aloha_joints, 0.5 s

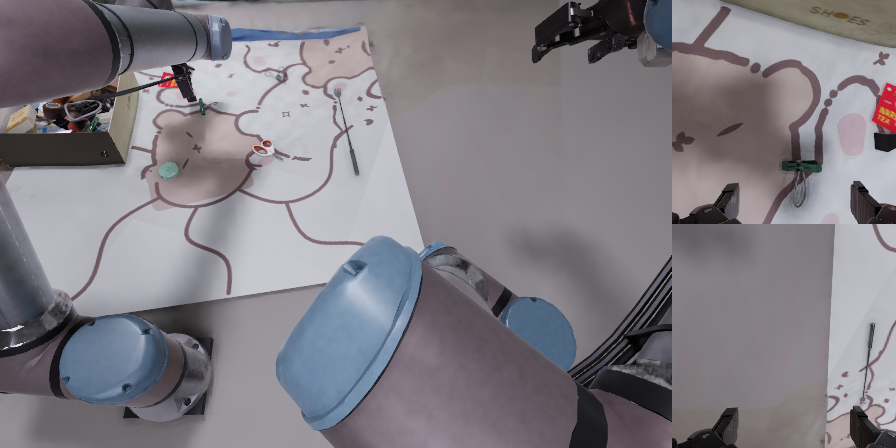R joints 44 -125 110 -94 -69 -41, 379 -366 421, 47 2 -88, 0 100 2, 88. L joints 82 -62 92 -131 -86 67, 705 349 112, 20 3 -98, 94 27 20, 88. Camera -103 20 741, 51 -6 -86, -5 -100 4
[1.423, -1.077, 1.603, -2.287, -1.502, 1.163, 1.00, 0.773, -2.189, 1.925, -1.641, -1.211, -0.721, 1.00]

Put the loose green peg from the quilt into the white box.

[1.427, -0.994, 1.533, -2.288, -1.495, 1.224, 1.00, 0.773, -2.189, 1.925, -1.641, -1.210, -0.721, 1.00]
